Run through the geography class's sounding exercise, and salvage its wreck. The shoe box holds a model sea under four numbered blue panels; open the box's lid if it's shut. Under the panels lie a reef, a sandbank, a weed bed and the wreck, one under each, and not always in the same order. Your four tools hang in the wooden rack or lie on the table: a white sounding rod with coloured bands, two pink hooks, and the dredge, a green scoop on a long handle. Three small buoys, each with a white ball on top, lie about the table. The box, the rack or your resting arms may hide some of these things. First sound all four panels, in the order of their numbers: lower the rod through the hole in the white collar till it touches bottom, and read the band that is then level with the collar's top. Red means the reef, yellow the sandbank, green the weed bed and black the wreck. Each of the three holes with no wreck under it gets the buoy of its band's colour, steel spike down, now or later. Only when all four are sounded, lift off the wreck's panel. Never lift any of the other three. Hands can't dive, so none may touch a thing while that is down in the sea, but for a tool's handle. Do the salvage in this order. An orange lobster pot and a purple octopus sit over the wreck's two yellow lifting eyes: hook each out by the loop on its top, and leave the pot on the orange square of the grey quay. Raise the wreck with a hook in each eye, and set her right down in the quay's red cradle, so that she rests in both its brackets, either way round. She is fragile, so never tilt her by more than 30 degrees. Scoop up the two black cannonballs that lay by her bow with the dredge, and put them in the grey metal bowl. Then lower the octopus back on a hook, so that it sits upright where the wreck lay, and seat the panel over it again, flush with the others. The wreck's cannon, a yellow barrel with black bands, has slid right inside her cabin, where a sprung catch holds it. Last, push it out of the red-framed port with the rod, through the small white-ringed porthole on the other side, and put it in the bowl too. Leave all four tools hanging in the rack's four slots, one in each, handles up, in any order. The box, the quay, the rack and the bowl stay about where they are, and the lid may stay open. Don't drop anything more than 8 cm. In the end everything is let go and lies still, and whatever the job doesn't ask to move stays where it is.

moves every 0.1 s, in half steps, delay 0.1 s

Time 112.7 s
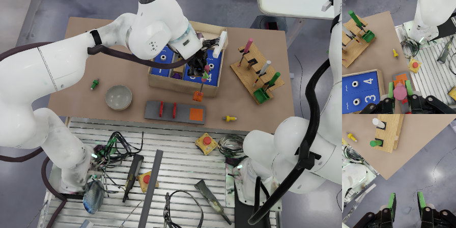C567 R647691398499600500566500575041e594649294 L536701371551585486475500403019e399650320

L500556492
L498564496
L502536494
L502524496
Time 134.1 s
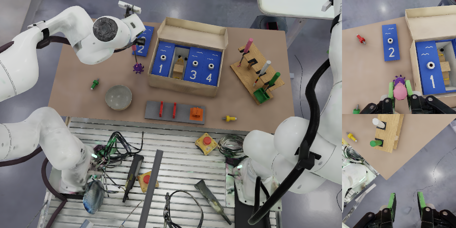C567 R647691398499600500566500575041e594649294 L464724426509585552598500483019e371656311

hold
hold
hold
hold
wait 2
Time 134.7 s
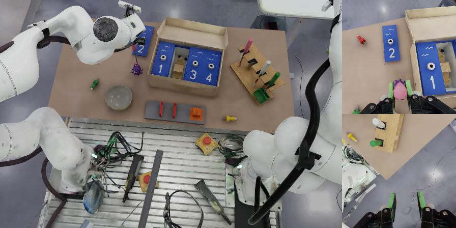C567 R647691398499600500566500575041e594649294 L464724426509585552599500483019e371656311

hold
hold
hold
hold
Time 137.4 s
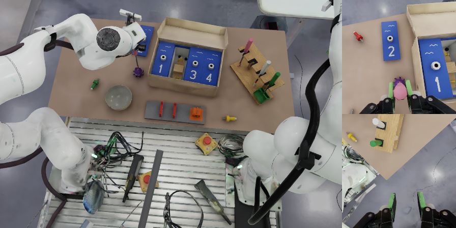C567 R647691398499600500566500575041e594649294 L464735426509585553599500484019e374655312

hold
hold
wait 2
L498502506
L501502512
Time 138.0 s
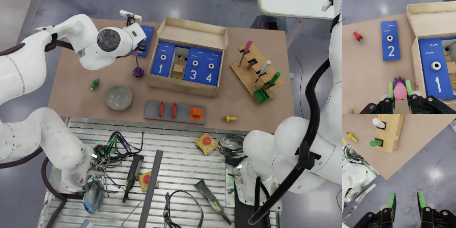C567 R647691398499600500566500575041e594649294 L464735427509584553599500484019e375654313

L503502518
L505500518
L503500518
L503500518
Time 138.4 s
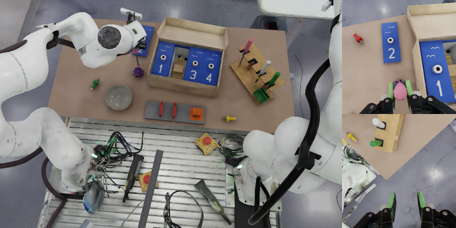C567 R647691398499600500566500575041e594649294 L464735430509584553599500484019e377654315

L503488512
L502474506
L500464500
L500466498
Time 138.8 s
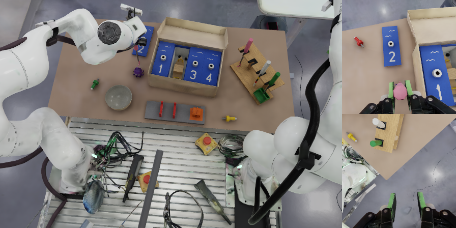C567 R647691398499600500566500575041e594649294 L464730432509584553599499484019e376654315

L500448498
L502428498
L500448496
L500488496
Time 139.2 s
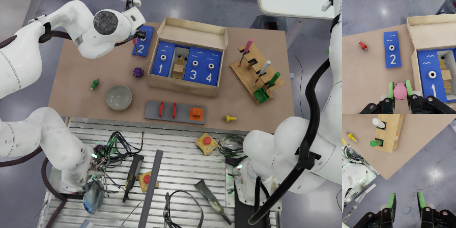C567 R647691398499600500566500575041e594649294 L464719432509584553599500484019e374654314

L502512498
hold
hold
hold
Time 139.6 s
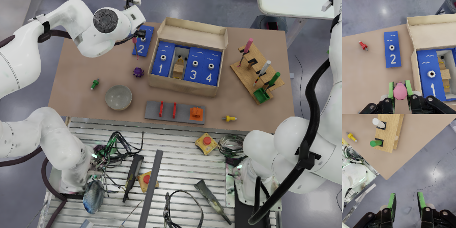C567 R647691398499600500566500575041e595649295 L464720432509584553599500484019e374654314

hold
R496502506e502500500
R485510523500504500500e506498506
R470524546500508500500e513496515
R453538567500512498500e519494523
R438548579500516498500e522494529
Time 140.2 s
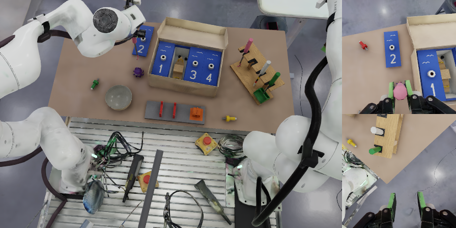C567 R640697408499600500571500570041e597649298 L464720432509584553599499484019e374655314

R422554584500518498500e522494535
R410560585500520498500e520494541
R398564581500522500500e516496543
R388564574500522500500e512496545
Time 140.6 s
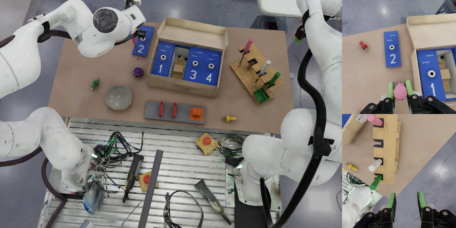C567 R623708423500600500580500560041e600648305 L464720432509585553599499484019e374655314

R387564564500520500500e508498544
R389562554502518500500e502500540
R398556539502516500500e500500534
R413546529502514500500e497502528
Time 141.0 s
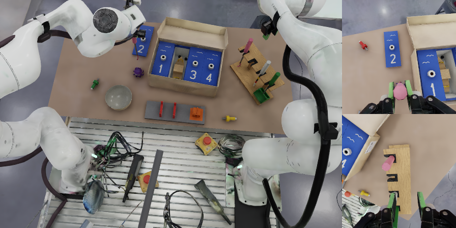C567 R599720434500600500587500549041e601647313 L464720432509585553599499484019e374655314

R435534517500510500500e497502522
R465522512500506500500e497500514
R488508505e498500506
hold
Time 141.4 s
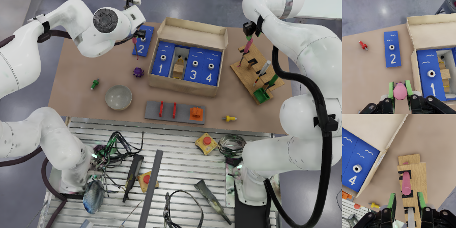C567 R590725436500600500589500545041e601647317 L464720432509585553599499484019e374655314

hold
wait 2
R502520498
R500542498500496500500
R500536502
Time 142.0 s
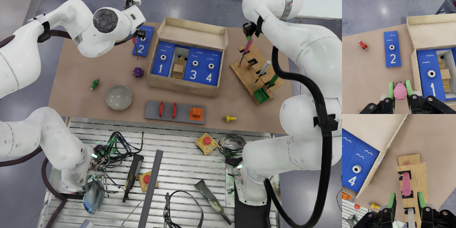C567 R590729436500600500589500546041e601647317 L464720432509585553599499484019e374655314

R500528504
R500522502502498498500
R500532500
R500522502
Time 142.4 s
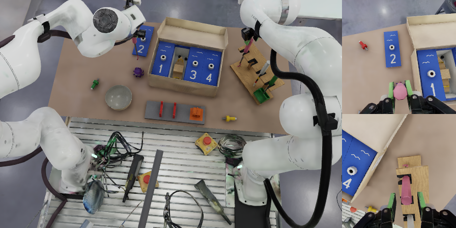C567 R590735436500600501588499547041e601648318 L464720432509585553599499484019e374655314

R500514502
R500512502
R500518502
R500518502
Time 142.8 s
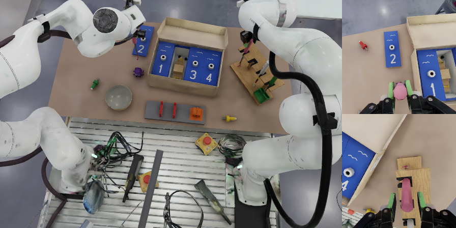C567 R590738436500600501588499547041e601648318 L464720432509585553599499484019e374655314

R500516502
R500516502
R500512502
R500506502
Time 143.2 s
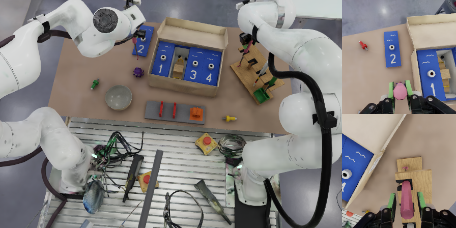C567 R590740436500600501588499547041e601648319 L464720432509585553599499484019e374655314

hold
hold
hold
R500502502500498500460
R500502502500498500460
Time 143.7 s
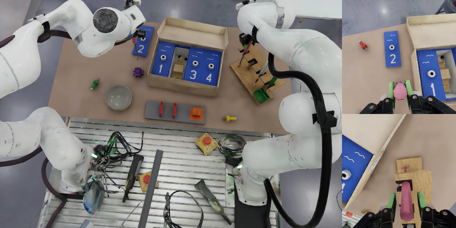C567 R590740436501600501588499547037e601648319 L464720432509585553599499484019e374655314

R500502500500500500463
R500500500500500500473
R500500500500500500482
R500500500500500500482
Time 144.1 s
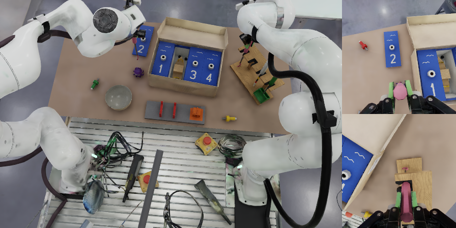C567 R590741436501600501588499547019e601648319 L464720432509585553599499484019e374655314

R500500500500500500482
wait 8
R500488498
R498478496
R483478487
R467488478
R457498474
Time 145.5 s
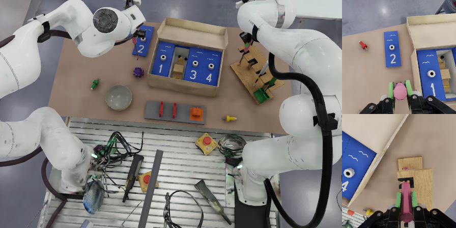C567 R585737434501600501588499548019e600647316 L464720432509585553599499484019e374655314

R456498472
R463478476
R465462478
R481428485
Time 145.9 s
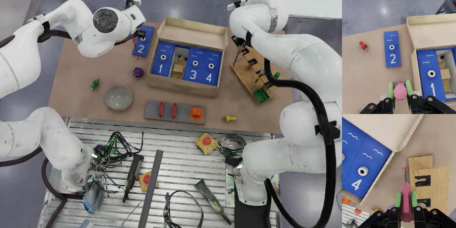C567 R579733430501600501588499548019e600647313 L464720432509585553599499484019e374655314

R494410494
R502398498
R500402498
R500444498
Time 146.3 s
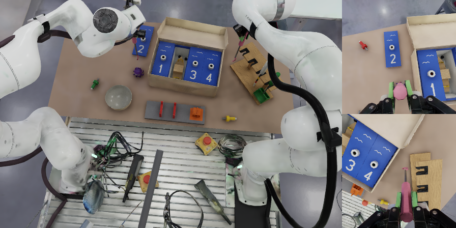C567 R578714429501600501588499547019e600647311 L464720432509585553599499484019e374655314

R500484498
R500510500
R498504502
hold
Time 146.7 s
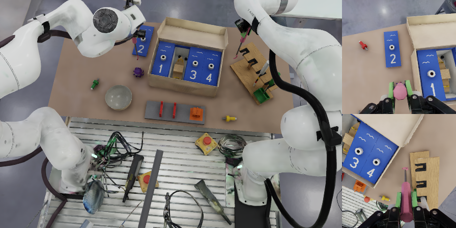C567 R578712429501600501588499547019e600647311 L464720432509585553599499484019e374655314

hold
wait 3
R494498504498498502490e498500508
R473492519498488502490e497500528
R446484539496474502490e491502559
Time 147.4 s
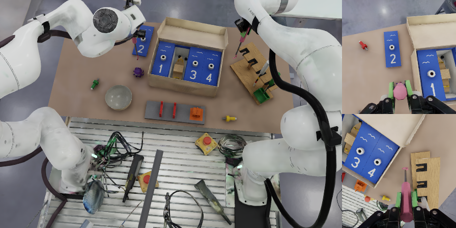C567 R576711430500600500586500551019e599648315 L464720432509585553599499484019e374655314

R417482556494464502490e485508587
R401484563492456504490e473516604
R385486564492450506490e464524610
R375492557492446504490e454534609
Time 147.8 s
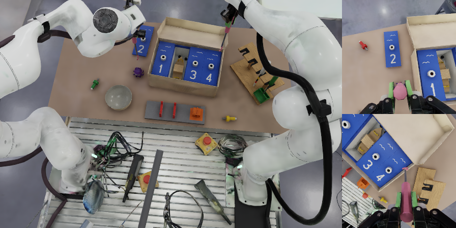C567 R556709442497600496565505576019e594651331 L464720432509585553599499484019e374655314

R368500547494446504490e443544603
R370510537494450502490e437550593
R383514526494454502490e438554579
R403516517496460502490e443552565
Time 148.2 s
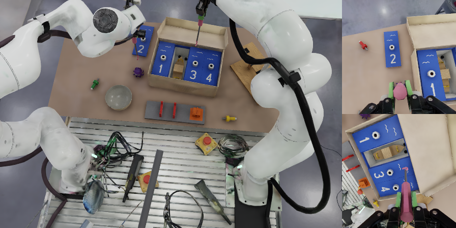C567 R529711449497599490532510594019e584659348 L464720432509585553599499484019e374655314

R424514508498470502490e454542542
R456508502498482500490e471526524
R484502501498494500490e489514513
hold
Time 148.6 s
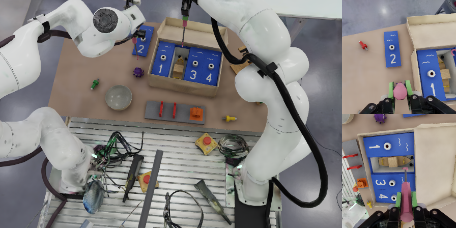C567 R518713450497599488517512598019e577665355 L464720432509585553599499484019e374655314

hold
hold
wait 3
L500470500
L500440500
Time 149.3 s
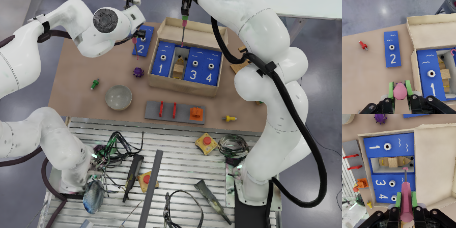C567 R518713450497599488517512598019e577665356 L464717432510584553599499484019e373655314

L500450498
L500486498
L502512500
L502504504
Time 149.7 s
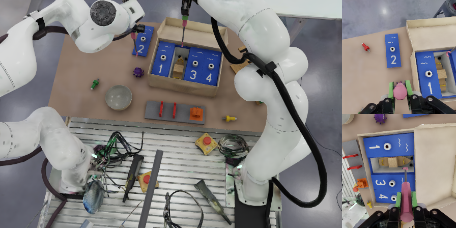C567 R518713450497599488517512598019e577665356 L464713431509585553599500484019e373655313

hold
hold
hold
L562494491504516502490e521492513
L696488452516550503490e568478536
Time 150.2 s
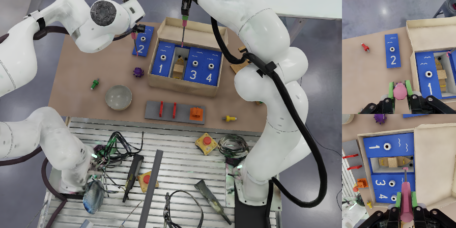C567 R518713450497599488517512598019e577665356 L467712432511584553598500479019e377654316

L807498396522572503490e611472552
L702510423512544501490e582482536
L606506452504524500490e547494518
L521486489504512498490e502500498
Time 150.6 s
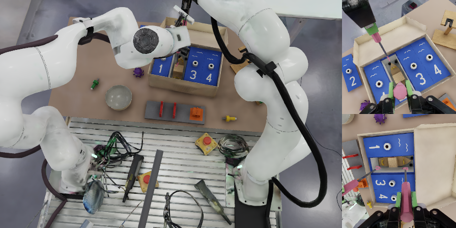C567 R518713450497599488517512598019e577665356 L510712418529578555584506447019e390651322

L528502470500506498490
L498508502
L494496506
hold
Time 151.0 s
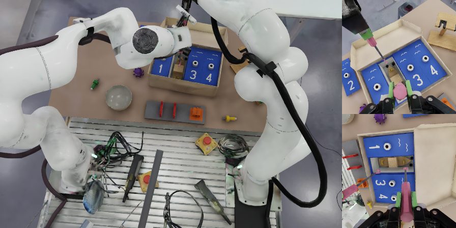C567 R518713450497599488517512598019e577665356 L513712415532578554583505444019e390651322

hold
hold
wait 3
R500518500 L500520500
R500536502500502498490 L500538500
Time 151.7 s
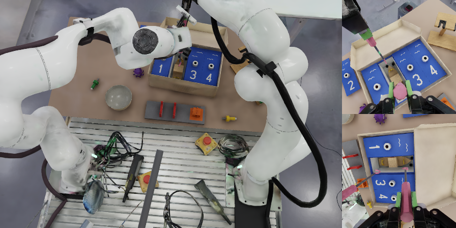C567 R518714450497599488517512598019e577665355 L513713414531578554583505445019e391651322

R500550502502504498490 L500550500
R500546502 L502546502
R502542498500504500490 L500542500
R502544500 L502544500
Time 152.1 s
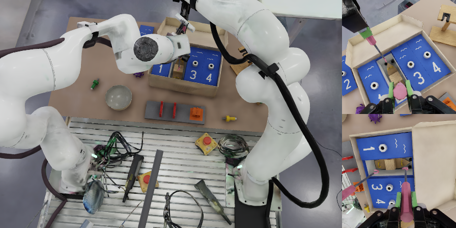C567 R518725450498599489520511597019e578664354 L513724414531578554583505445019e393650323

R498546502500502500490 L502544502
R496544500502502502490 L502544502
R498538498 L502538502
R500532498 L502534502
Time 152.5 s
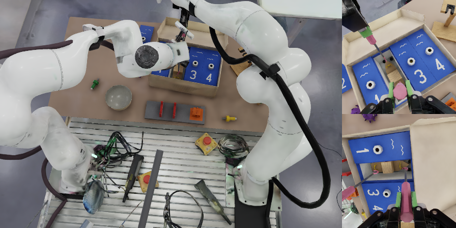C567 R518733450498599490521511597019e578663353 L513732413531578554583505444019e395650324

R500528500 L502530502
R498528500 L502530502
R498518500 L502516502
R498506500 L502504502
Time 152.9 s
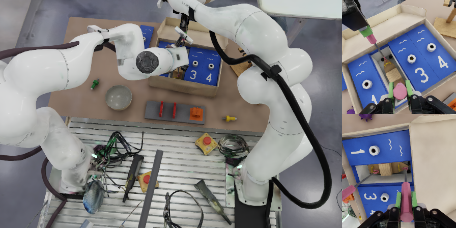C567 R518738450498599490522511597019e579663353 L513737414531578554583505444019e397650325

R498496494 L496498494
R495498488 L491500486
R497500482 L487500483
R495502482 L489498483
